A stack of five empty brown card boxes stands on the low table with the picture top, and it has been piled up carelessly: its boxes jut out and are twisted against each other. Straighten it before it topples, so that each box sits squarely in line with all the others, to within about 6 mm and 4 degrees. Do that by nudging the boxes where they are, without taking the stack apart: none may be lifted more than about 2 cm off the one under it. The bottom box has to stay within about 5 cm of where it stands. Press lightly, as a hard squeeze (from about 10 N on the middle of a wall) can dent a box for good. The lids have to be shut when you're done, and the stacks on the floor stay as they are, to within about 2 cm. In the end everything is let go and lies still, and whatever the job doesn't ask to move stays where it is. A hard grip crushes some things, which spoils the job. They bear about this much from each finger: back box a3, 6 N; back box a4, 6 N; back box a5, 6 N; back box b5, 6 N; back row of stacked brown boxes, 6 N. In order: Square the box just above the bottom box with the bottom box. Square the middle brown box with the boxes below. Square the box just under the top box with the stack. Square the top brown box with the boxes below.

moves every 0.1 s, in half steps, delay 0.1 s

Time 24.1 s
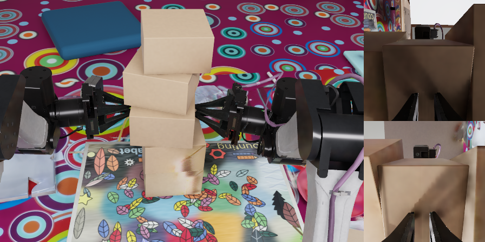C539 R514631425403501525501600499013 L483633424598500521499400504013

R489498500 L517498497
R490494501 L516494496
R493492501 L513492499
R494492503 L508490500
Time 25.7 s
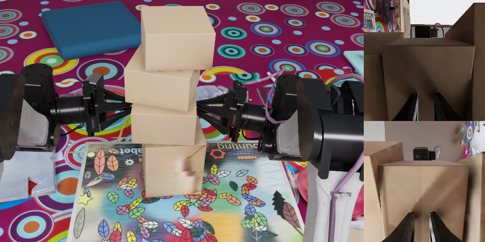C539 R514630426403502526501600499013 L484632425598500521499400505013

R497500497
R497500497
R497500497
R497500497
R497500497
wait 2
R506502503 L507500502501492501500
R511502506 L513500504503486500500
R514504506 L514500503503486500500
R517506506499500501500 L516506493501490501500
R515510504 L517510486500492500500
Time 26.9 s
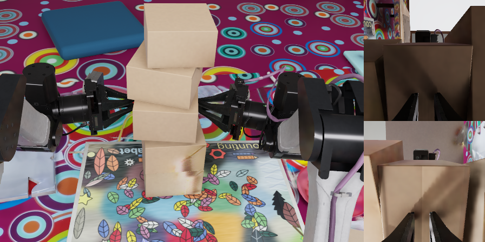C539 R515629427404501527501600500013 L485630426596500527499400504013

R514512506496500501500 L516510482499494501500
R515514507 L516512479499494501500
R514514506 L516512482
R510516504 L512514483
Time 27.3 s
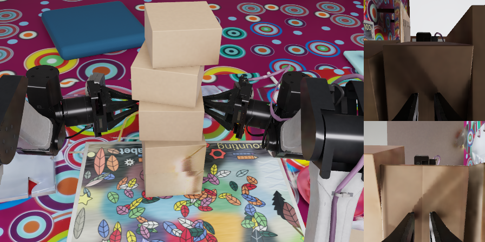C539 R517628428404501529501600501013 L487630424595501531500400504013

R507518502494498500500 L509516489
R503520500493496501500 L504518490
R503520500493496501500 L504518490
R503520500493496501500 L504518490
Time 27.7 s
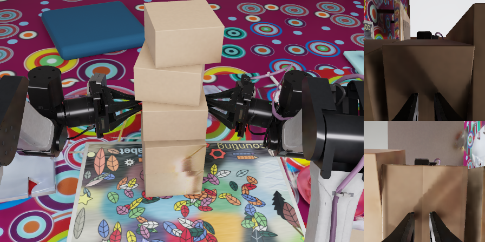C539 R517628429404501529501600502013 L487630424595501532500400504013

R503520500493496501500 L504518490
R503518497494496500500 L503514492
R501514496 L503510494
R500508497 L500506497
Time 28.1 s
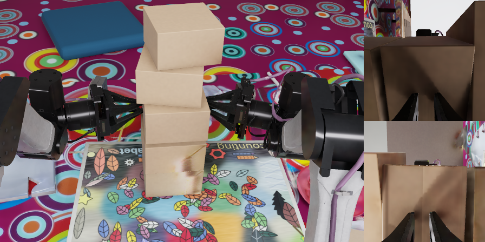C539 R518630429404501529501600499013 L488631423595501531500400504013

R499506496 L499504499
R500506497
R500504497
R499504499
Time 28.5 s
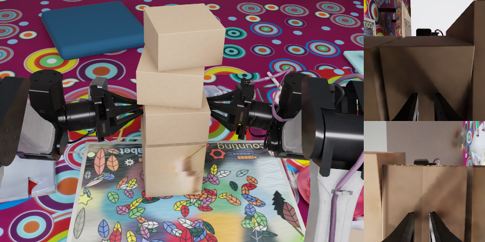C539 R518630429404501528501600499013 L488631423595501531500400504013

hold
hold
hold
hold
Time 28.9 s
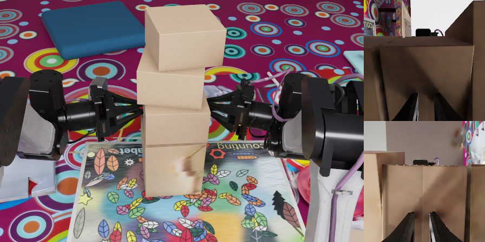C539 R518630429404501527501600499013 L488631423595501531500400504013

hold
R499504499501500499500 L499504499
R496506499504500499500 L497506497503500503500
R496508499 L497512497
R496512499501500499500 L497514497
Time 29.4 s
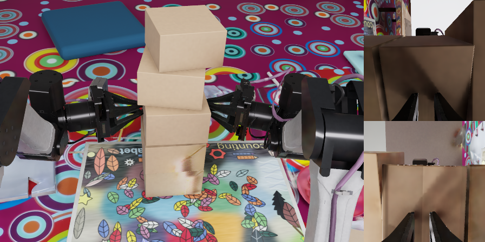C539 R518631429404502527502600500013 L488632423595501531501400503013

R499512501501504499500 L496512501
R501510504 L493510504497498503500
R524508513500512500500 L470508515497492500500
R546508519499516501500 L446508528497486497500
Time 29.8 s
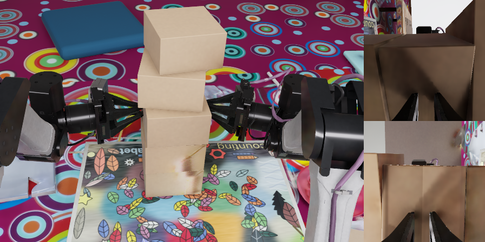C539 R518631429404502528502600501013 L488632422595502530501400502013

R563486525499520501500 L429490544497490497500
R576464532497522503500 L417472561494492497500
R563430533497520503500 L428440567493498498500
R542400529497516503500 L450420560489504497500
